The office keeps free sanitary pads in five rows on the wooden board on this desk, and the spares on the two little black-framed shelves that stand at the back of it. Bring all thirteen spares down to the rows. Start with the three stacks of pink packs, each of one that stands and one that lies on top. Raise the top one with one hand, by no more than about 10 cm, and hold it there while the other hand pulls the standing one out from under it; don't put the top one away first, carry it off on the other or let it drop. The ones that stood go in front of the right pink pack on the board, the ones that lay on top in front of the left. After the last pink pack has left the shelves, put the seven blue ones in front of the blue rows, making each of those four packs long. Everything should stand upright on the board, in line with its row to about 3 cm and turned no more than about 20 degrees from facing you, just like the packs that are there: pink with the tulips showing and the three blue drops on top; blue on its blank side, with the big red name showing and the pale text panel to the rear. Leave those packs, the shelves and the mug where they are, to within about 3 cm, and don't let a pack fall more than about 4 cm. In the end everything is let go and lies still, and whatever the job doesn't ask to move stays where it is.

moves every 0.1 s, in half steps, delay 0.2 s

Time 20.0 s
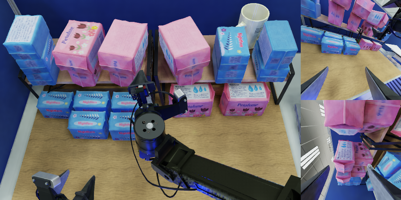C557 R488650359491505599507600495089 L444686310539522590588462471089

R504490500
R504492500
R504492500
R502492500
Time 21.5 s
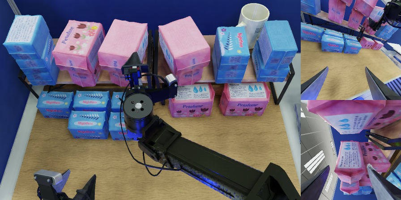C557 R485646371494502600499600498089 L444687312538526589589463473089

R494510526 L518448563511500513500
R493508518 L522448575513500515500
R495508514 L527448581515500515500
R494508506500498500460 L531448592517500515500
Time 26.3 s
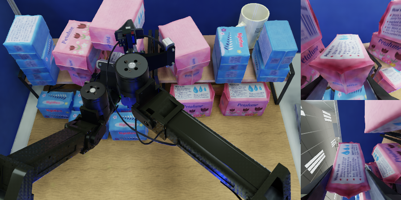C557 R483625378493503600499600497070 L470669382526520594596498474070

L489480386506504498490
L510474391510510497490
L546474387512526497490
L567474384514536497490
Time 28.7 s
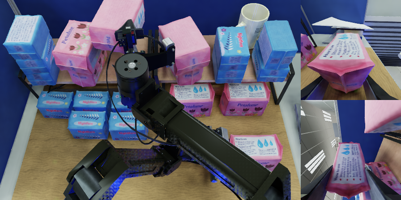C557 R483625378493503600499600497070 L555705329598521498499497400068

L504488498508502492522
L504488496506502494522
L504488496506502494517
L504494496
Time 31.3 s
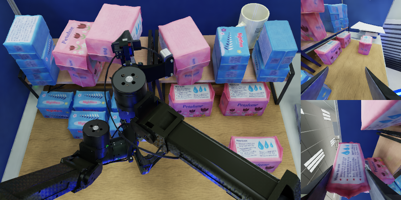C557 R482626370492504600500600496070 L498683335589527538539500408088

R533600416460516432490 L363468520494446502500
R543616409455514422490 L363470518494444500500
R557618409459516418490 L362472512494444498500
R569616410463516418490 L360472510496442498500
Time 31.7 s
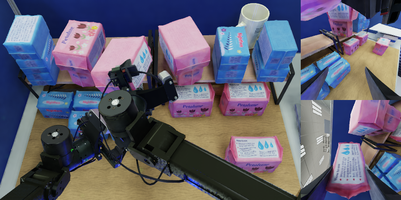C557 R485638353502525597530592476070 L469674339568529567570500428088

R581610415471516418490 L364472504498442498500
R589604419475516417490 L366472500498442498500
R596598424481514415490 L390478498498452496500
R596596428483512411490 L412484497498460496500
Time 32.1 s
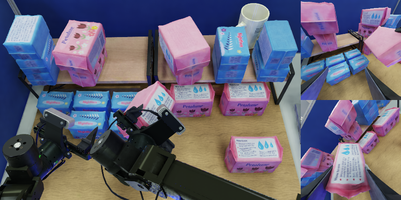C557 R495659336523541588566560455070 L443666340540527587591500458088

R589592439485506415490 L450492497498478498500
R581580445487502421490 L478496499498488498500
R556558467497500442490 L492498500
R537544482500498458490 L492496502
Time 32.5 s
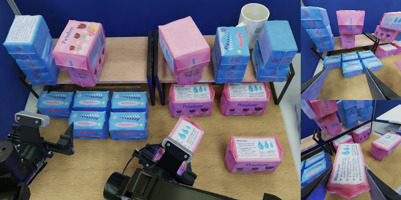C557 R510679323547538580582516445070 L430664339522527594597499477088

R520532495505496474490 L494496502
R510530501505494480490 L494496502
R504526504505494484490 L496500500
R502520504505494486490
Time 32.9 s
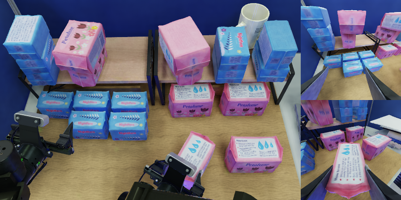C557 R516690318554533578582501443070 L429663339521527594598499478088

R504510504505494484490
R506510504503496484490
R508508502501498486519
R508508502501498488519
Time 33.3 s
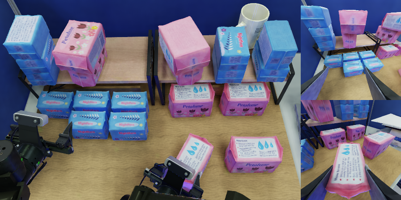C557 R515694319553531579583501445070 L429663339520528594598498479088

R508508500499498488516
R510504499499498486500
R510502497499498486500
R510502497499498486500
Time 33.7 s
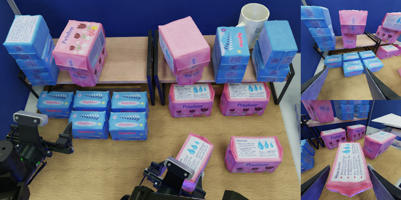C557 R515694319552530580583502445088 L429663339520528594598498479088

R508498500499498488500
R504498500500498492500
hold
hold
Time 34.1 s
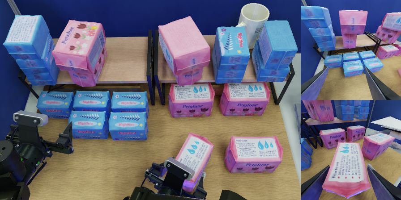C557 R516695319553528580584498445088 L429663339520528594598498479088

hold
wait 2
R502502506488500507500
R505504510477500515500
R507508518452502535500
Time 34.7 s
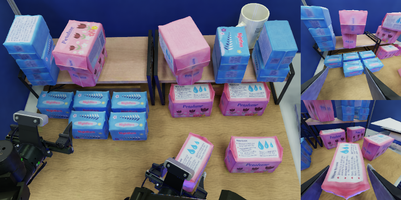C557 R517695319553528580584496446088 L429663339520528594598498479088

R507514524433502546500
R505518526423498551500
R501520522419496553500
R499518518419494555500
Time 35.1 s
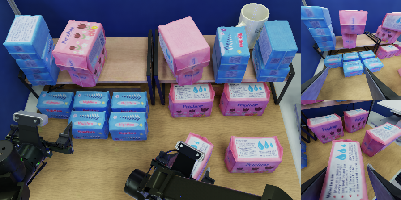C557 R520696322549555568583497444088 L429663339520528594598498479088

R499514516419494555500
R499510512421494555500
R498512508421494555500
R496508502433494548500
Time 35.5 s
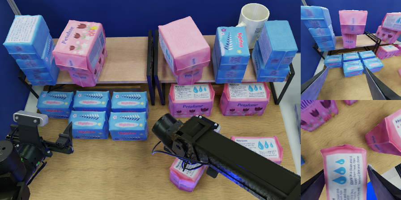C557 R523700329521595522583495444088 L429663339520528594598498479088

R494502498446494541500
R488496495471494526500
R486494493489496515500
R484492495498498508460
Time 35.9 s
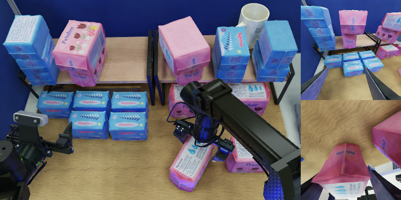C557 R525703331497599486584495445088 L429663339520528594598498479088

R486492499498500508460
R488492501498500506460
R488494501498500506460
R490494499500500506460
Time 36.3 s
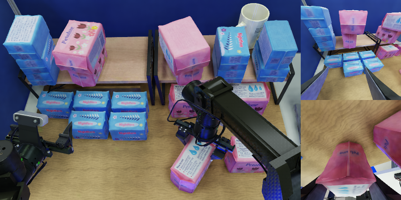C557 R525703330494598481585495447072 L429663339520528594598498479088

R492496498500500504460
R496470500
R498442500
R502440502500514502490
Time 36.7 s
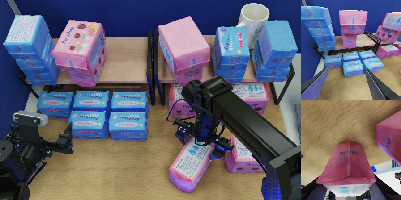C557 R524702331492598481585496447071 L429663339520528594598498479088

R508450502500526502490
R513464515504552502490
R516472527506572504490
R518480541508594506490
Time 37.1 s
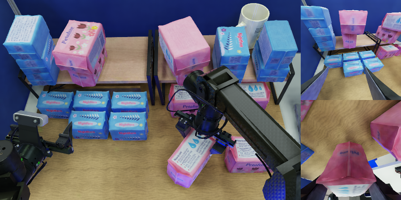C557 R524693331489598483579498438071 L429663339520528594598498479088

R521484549510608507490
R521492553512604507490
R519498555512594507490
R513512555508562506490
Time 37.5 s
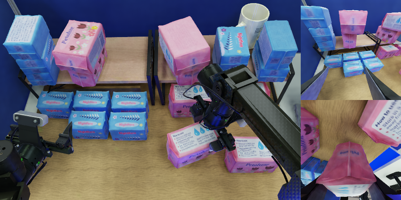C557 R529690337482598496532502405071 L429663339520528594598498479088

R507522554506534504490
R503536544504514502490
R502542536504506500490
R501534526
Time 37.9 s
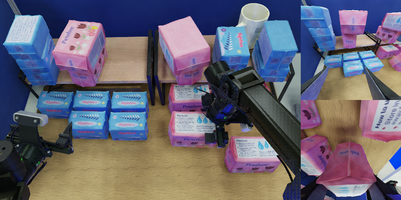C557 R532693345480598506498505400071 L429663339520528594598498479088

R501530518
R501520514
R501514512
R503508510504502500519
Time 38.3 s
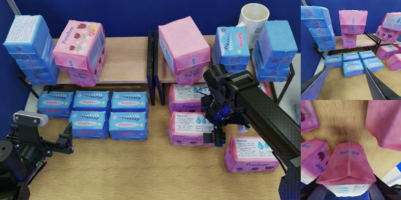C557 R532700348480598506497506400071 L429663339520528594598498479088

R502504508504502500519
R500502508504502500515
R502500506
R502500506
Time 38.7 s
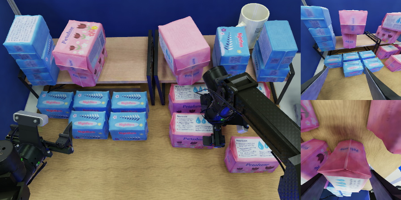C557 R532701348480598507497506400087 L429663339520528594598498479088

R502500506
R502500504
hold
hold
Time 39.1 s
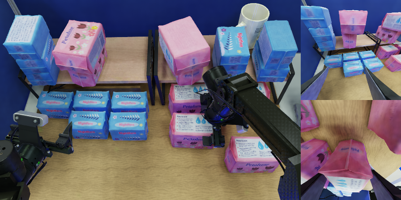C557 R532701349479598508497507400088 L429663339520528594598498479088

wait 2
R508468498
R514438493
R515420489
R513420485500498500500
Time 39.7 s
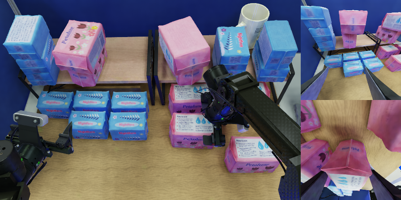C557 R533698349480598508496508400088 L429663339520528594598498479088

R483434487512492503500
R451444491525486509500
R406442501543476516500
R378440511555472521500
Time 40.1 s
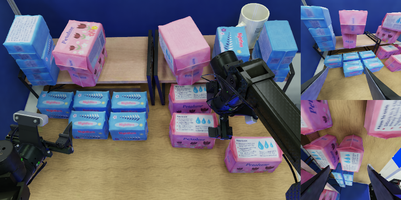C557 R532683348478596514497514401088 L429663339520528594598498479088

R363434522564468524500
R359432528567468524500
R360432534570470526500
R360430534572470528500
